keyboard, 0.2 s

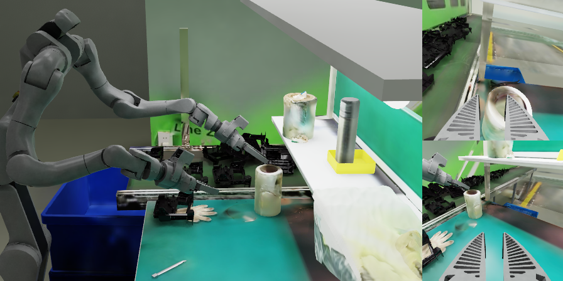R 1 746 1565, 68 51 52, 62 -2 -79, 37. L 227 801 1987, 81 58 -5, 4 -14 -99, 55. Camera 1007, 0 34 94, 100 0 0

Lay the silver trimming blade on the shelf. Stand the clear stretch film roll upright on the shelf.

R> a16 f22 s8 k1 q1 j1 L> s1
